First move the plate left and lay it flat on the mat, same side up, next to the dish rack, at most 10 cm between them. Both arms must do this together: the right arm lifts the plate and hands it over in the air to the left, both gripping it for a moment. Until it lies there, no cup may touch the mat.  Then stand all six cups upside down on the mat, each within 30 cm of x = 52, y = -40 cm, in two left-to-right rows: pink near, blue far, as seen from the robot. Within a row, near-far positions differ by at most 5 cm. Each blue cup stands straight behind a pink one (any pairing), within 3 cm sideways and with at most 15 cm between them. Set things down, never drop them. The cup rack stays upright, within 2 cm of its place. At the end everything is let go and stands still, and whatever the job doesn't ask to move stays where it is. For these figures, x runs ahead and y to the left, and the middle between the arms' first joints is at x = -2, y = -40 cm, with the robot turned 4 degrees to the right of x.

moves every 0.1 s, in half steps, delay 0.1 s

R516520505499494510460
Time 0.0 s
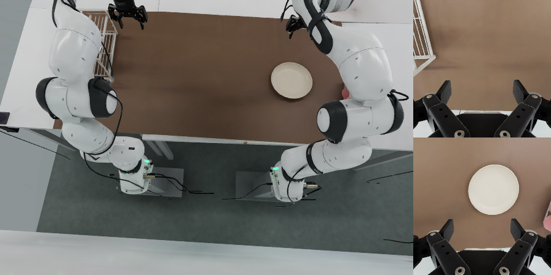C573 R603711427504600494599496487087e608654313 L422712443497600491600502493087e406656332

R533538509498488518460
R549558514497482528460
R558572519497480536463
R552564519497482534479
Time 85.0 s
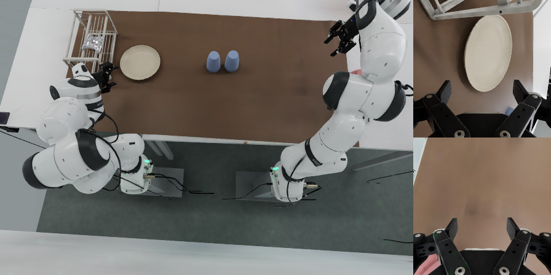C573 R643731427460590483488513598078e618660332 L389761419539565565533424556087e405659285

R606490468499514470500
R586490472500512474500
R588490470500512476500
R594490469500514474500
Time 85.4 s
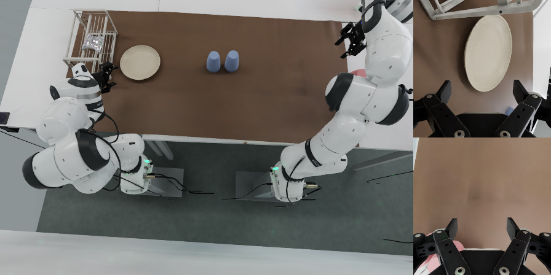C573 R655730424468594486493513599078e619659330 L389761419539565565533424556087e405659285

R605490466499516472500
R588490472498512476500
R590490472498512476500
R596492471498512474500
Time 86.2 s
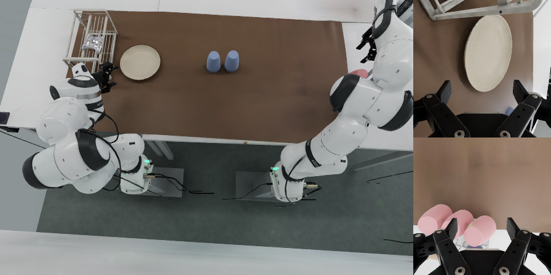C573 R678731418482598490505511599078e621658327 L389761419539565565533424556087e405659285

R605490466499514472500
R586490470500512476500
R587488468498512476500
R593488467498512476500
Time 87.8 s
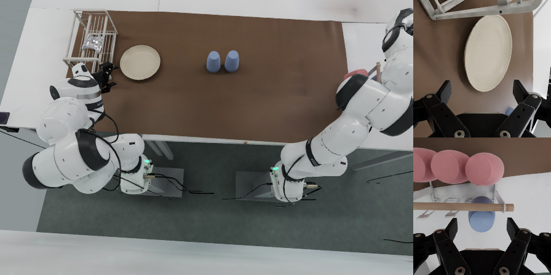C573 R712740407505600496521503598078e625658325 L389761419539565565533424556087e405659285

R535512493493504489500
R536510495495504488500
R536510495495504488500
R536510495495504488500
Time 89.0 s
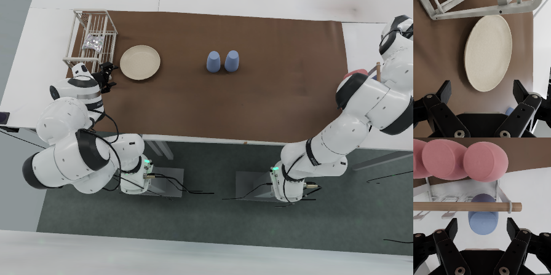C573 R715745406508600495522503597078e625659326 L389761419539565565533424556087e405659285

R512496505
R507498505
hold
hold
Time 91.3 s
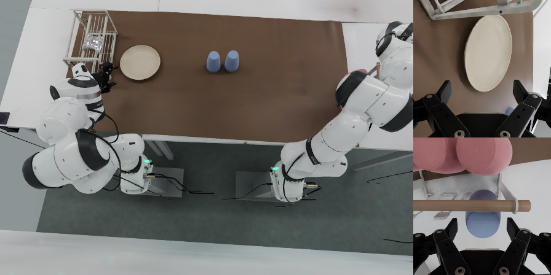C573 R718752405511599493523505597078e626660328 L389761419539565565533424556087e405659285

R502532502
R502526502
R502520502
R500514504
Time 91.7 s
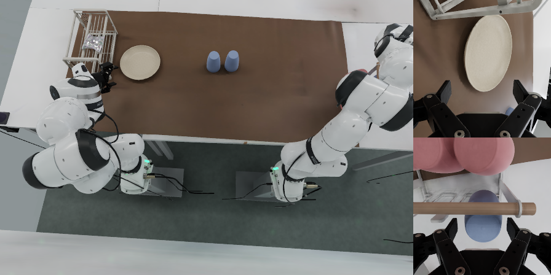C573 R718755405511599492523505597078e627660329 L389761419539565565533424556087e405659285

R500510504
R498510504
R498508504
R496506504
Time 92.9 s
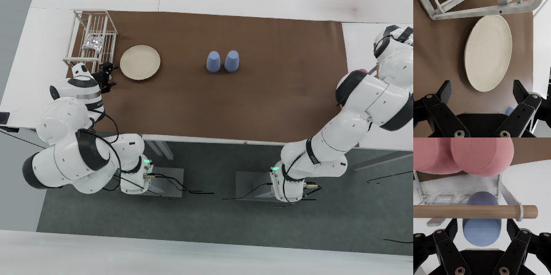C573 R718756405510599494523504597077e627660329 L389761419539565565533424556087e405659285

R502498500500500500460
R502498500500500500460
R502498500500500500460
R502498500500500500460
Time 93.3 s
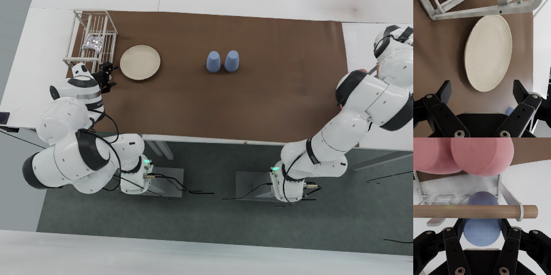C573 R718756405510599494523504597061e627660329 L389761419539565565533424556087e405659285

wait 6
R504482498
R510466495
R511442493500500504490
R507424489501500508490
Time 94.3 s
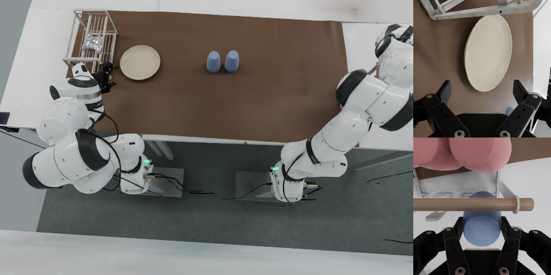C573 R720754406511599495523503597061e627660329 L389761419539565565533424556087e405659285

R503406488503500512490
R497394488505500514490
R493384487507500515490
R489378487507500515490
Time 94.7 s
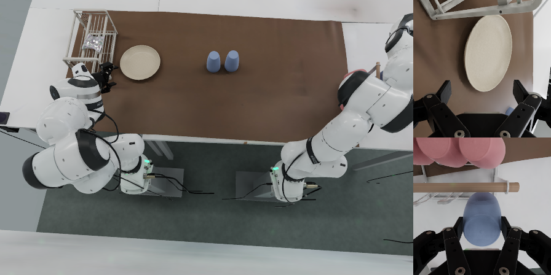C573 R722741406506600497522501597061e628660328 L389761419539565565533424556087e405659285

R489372487503500512490
R491368489501500508490
R491408493
R493448495
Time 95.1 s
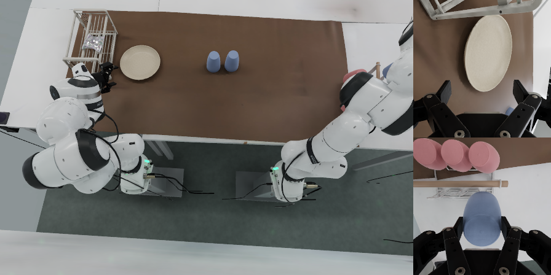C573 R721723405501600500522499598061e629660327 L389761419539565565533424556087e405659285

R495484494
R495502492
R497504492
R499502494
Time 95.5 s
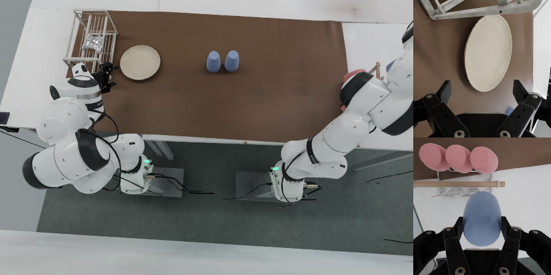C573 R720718405501600501521499598061e629660327 L389761419539565565533424556087e405659285

R502500496
hold
hold
hold
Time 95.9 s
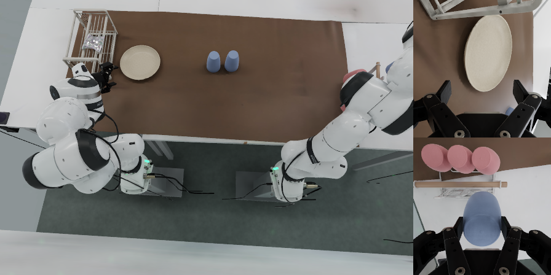C573 R720719404500600499522501598061e629660327 L389761419539565565533424556087e405659285

hold
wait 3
R469500509
R441498515
R433498518
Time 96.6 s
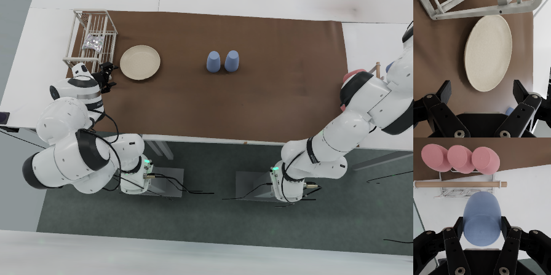C573 R720718405500600499522501598061e629660327 L389761419539565565533424556087e405659285

R413498518
R401498511
R392498508
R413496496
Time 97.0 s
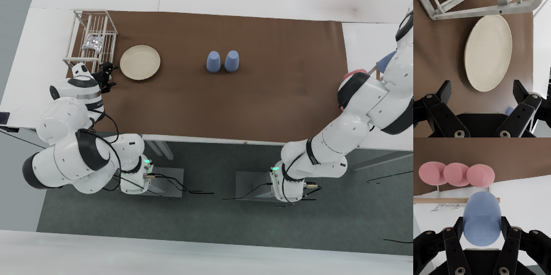C573 R709718410498600500522500598061e626659326 L389761419539565565533424556087e405659285

R415500496499500492490
R415504496499500492490
R406510503499500490490
R424510499499500490490
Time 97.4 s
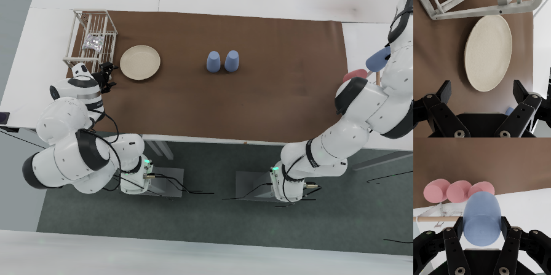C573 R697718413496600500523501597061e623657321 L389761419539565565533424556087e405659285

R422512501499500490490
R422514501501500490490
R414518504501500490490
R430514500501498490490
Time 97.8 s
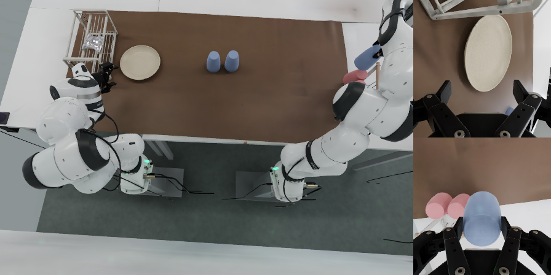C573 R685719416496600499523502597061e620655318 L389761419539565565533424556087e405659285

R426518501501498488490
R424520501501498488490
R414524504501498488490
R432520500501498488490
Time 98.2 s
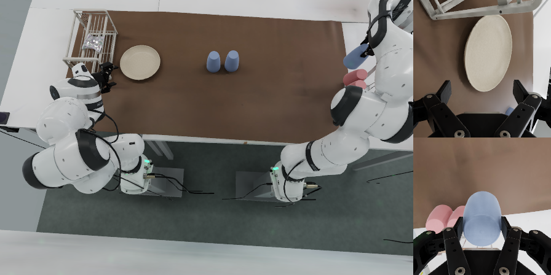C573 R674722419496600499523502597061e618655315 L389761419539565565533424556087e405659285

R430520500503498488490
R428522501503500490490
R418526504503500490490
R434520498503498490490
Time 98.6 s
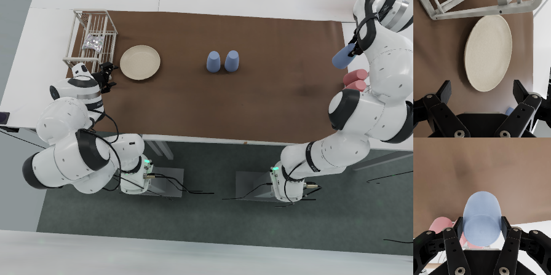C573 R662725422496600498523503597061e616654314 L389761419539565565533424556087e405659285

R430522500503498488490
R428522501503498488490
R418526504503498488490
R436520500503498488490
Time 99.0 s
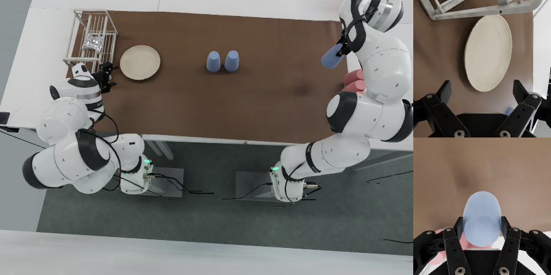C573 R651728425496600498523503597061e615654313 L389761419539565565533424556087e405659285

R434520500505498488490
R432522502505500488490
R422524505505500489490
R436520500505498489490
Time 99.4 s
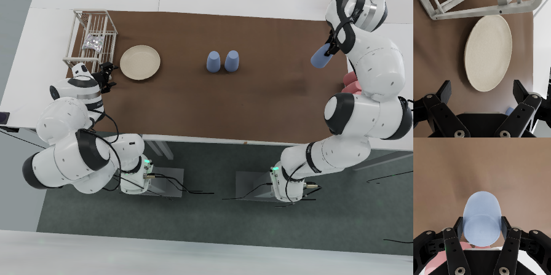C573 R640732428497600498523503597061e613654314 L389761419539565565533424556087e405659285

R434520502505498489490
R430522504505498489490
R421526509505498489490
R434522506505498489490
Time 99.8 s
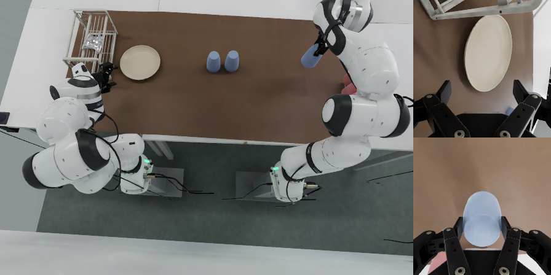C573 R629735431497600498523503597061e612654314 L389761419539565565533424556087e405659285

R433526510503498490490
R431528514503500492490
R423532519503500492490
R437528516505500491490
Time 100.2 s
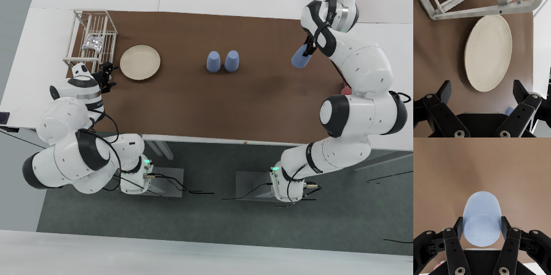C573 R618737433498600497523503597061e610654315 L389761419539565565533424556087e405659285

R431528518505498491490
R427528519505498491490
R418530522505498493490
R433524518505500493490
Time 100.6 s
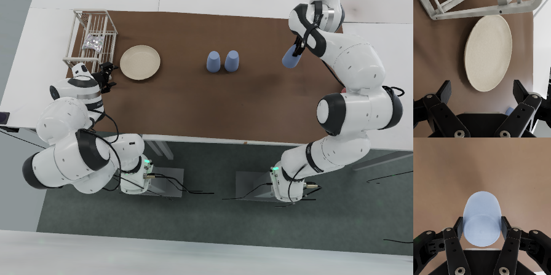C573 R608741435499600497523503597061e608655318 L389761419539565565533424556087e405659285

R430524521505500493490
R426522525505500493490
R416524528505498493490
R430520524503498494490
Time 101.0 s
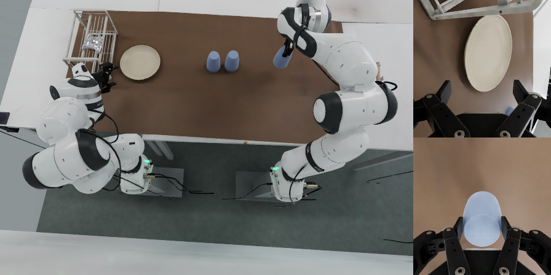C573 R597745438499600497523503597061e607655321 L389761419539565565533424556087e405659285

R428522527503498494490
R424522529505500493490
R415524532505500493490
R430520524506498495490
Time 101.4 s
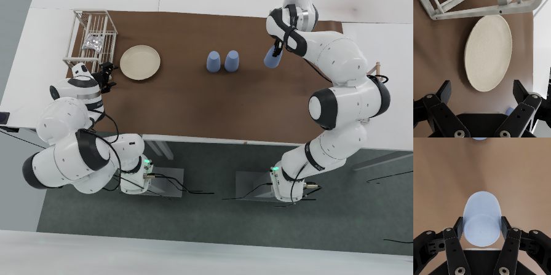C573 R586748441499600497523503597061e604657326 L389761419539565565533424556087e405659285

R428520527505498493490
R424522527505498493490
R414524530507500493490
R428520527507498493490
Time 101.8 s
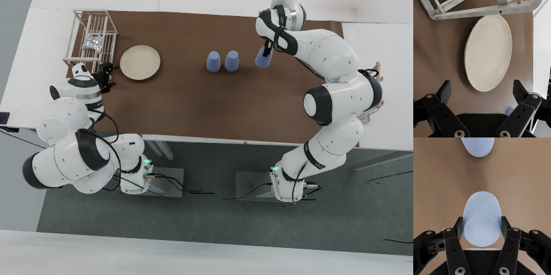C573 R575752443499600496523504597061e601659331 L389761419539565565533424556087e405659285

R436536524507498493490
R448544523507498493490
R454550520507498493490
R457546518507498493490
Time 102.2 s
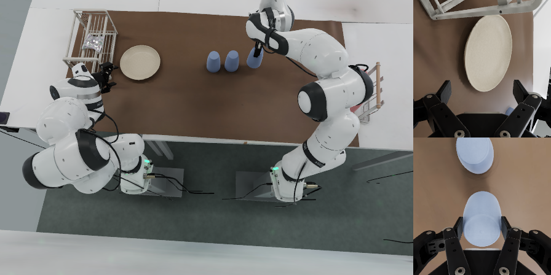C573 R566757446499600496523504597061e599662336 L389761419539565565533424556087e405659285

R469530515507498493490
R481524510507498493490
R491520507507498491490
R494520505507498491490
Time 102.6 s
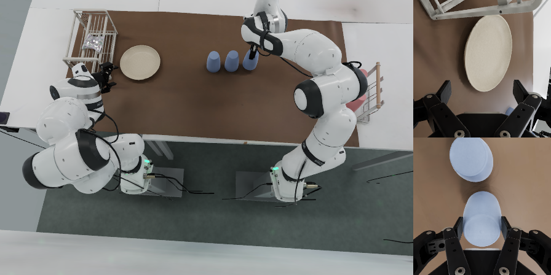C573 R562763448499600496524504597061e597664340 L389761419539565565533424556087e405659285

R494520505507496493490
R494520505509496493490
R494516503509496493490
R496518498507496491490
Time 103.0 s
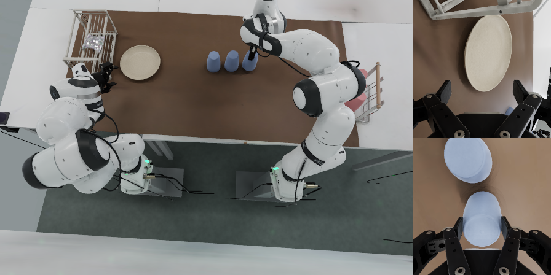C573 R562766448499600496524504597061e597665341 L389761419539565565533424556087e405659285

R496518496507496491490
R496518496507496491490
R496512496509496491490
R498508496509496493490
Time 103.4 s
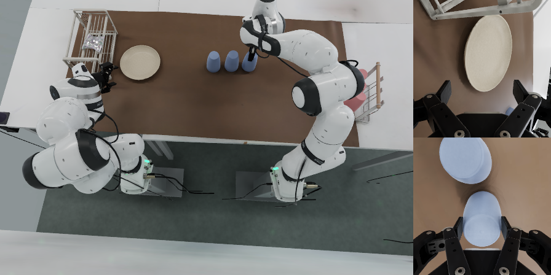C573 R562769449499600495524505597061e596666342 L389761419539565565533424556087e405659285

R497504494509496493490
R497502494507496491490
R497502492507496491490
R497502492507496491490
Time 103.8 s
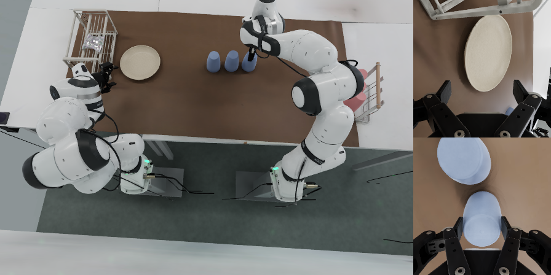C573 R561769449499600496524504597061e596666342 L389761419539565565533424556087e405659285

R497502492507496493490
R499500490506498495490
R503500490
R503500492
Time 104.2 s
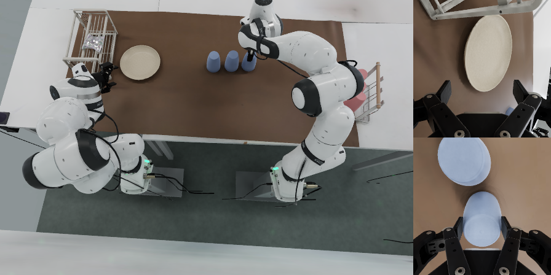C573 R561769449502600499522500597061e596665342 L389761419539565565533424556087e405659285

R503500494
R504500496
hold
hold
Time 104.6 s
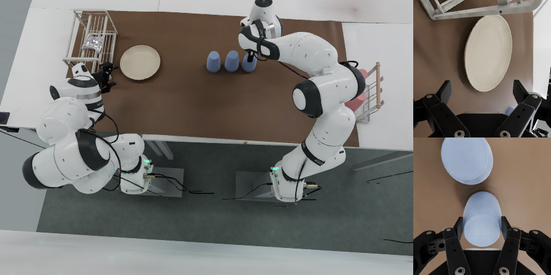C573 R561769448502600500522500597061e596664340 L389761419539565565533424556087e405659285

hold
R502500500498500500517
R502500500498500500517
R502500500498500500517
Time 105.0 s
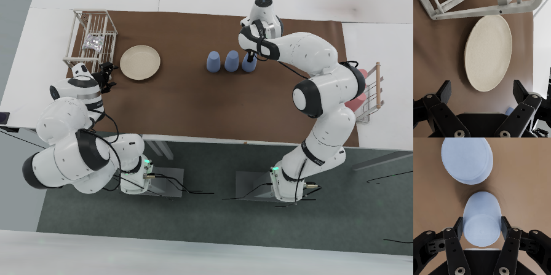C573 R561769448502600500522500597064e596664340 L389761419539565565533424556087e405659285

R500500502498500500511
R500496504
R500496504
R501496506
R501496506
R499496506
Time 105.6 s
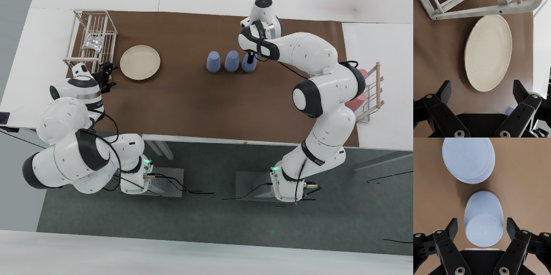C573 R561770447502600499522500597078e596664340 L389761419539565565533424556087e405659285

R499496506
R498500504
R498472504
R498442502
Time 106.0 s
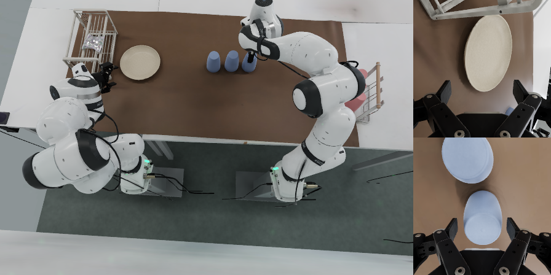C573 R561769448502600499523500597078e596664340 L389761419539565565533424556087e405659285

R510404503
R522376500
R553372483504510502500
R577382467506522501500
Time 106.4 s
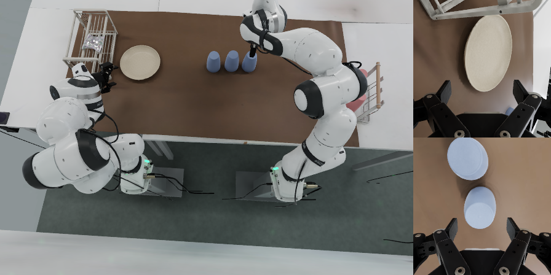C573 R563756449503600499524501597078e597663338 L389761419539565565533424556087e405659285

R588418452506534501500
R587450438506542503500
R561480440504534504500
R556494437506536503500
